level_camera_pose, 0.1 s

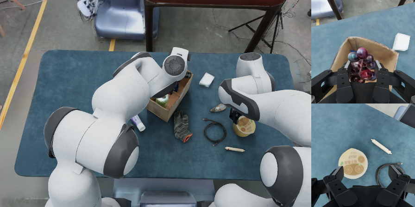R 409 970 370, 21 91 -35, -86 0 -51, 85. L 111 939 579, 12 88 45, 96 1 -28, 42. Camera 1126, 1 91 41, 100 -2 0
R602743343521591465414500449085 L528735395512588545596501472042

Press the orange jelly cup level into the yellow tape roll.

R602743343521591464414500449085 L528738395514587548596499473003
